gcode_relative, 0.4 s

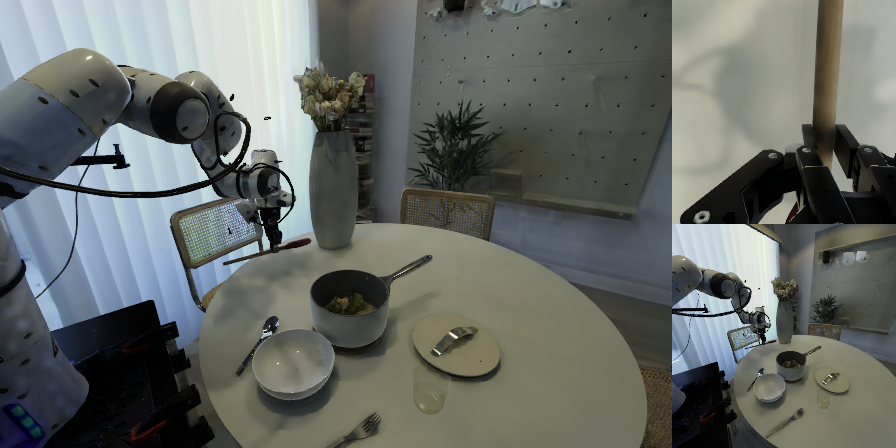R 596 381 70, 1 1 -100, 11 99 1, 16. Camera 190 -574 603, 53 75 -40, 81 -58 -1

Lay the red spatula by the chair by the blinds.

G91 G1 X11.9 Y20.1 Z-17.8 A-0.1 B-0.1 C1.8 S0.0
